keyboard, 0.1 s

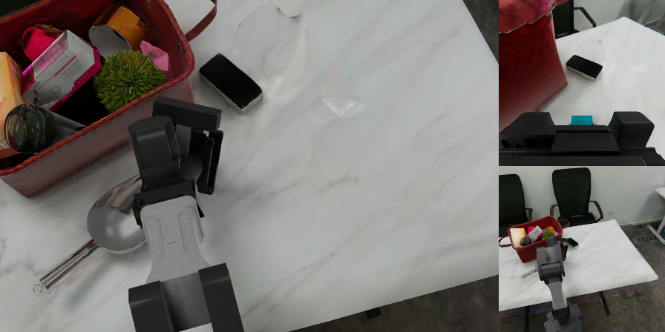R -84 927 381, 20 67 71, 97 -2 -26, 36. Camera 959, 0 93 38, 100 0 0

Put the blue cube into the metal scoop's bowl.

> a6 r9 s5 q4 x36
